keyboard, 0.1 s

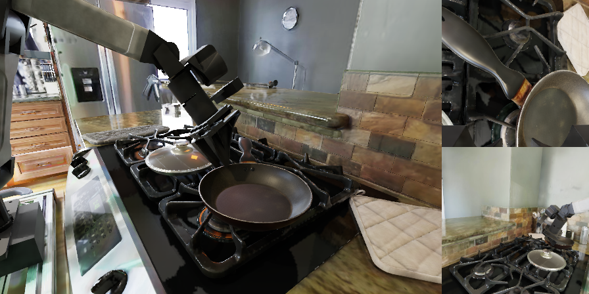R -1 204 440, 60 80 -6, 51 -44 -74, 37. Camera 307, 0 36 93, 100 -1 0

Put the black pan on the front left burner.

> d2 f3 s1
